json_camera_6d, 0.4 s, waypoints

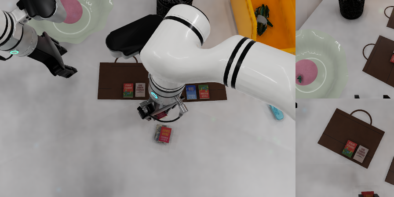R 23 27 776, -4 31 95, 88 -44 18, 20. L -168 -77 787, 30 15 94, 47 84 -28, 39. Camera 785, 0 -37 -93
{"right": {"position": [0.023, 0.027, 0.776], "rotation": [-0.472, -0.844, 0.257, 0.881, -0.439, 0.176], "gripper": 0.020}, "left": {"position": [-0.168, -0.077, 0.787], "rotation": [0.829, -0.529, -0.184, 0.470, 0.836, -0.285], "gripper": 0.039}}

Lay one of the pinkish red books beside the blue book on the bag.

{"right": {"position": [0.048, -0.005, 0.789], "rotation": [-0.298, -0.950, 0.091, 0.953, -0.290, 0.089], "gripper": 0.014}, "left": {"position": [-0.169, -0.077, 0.787], "rotation": [0.828, -0.529, -0.186, 0.469, 0.836, -0.286], "gripper": 0.038}}
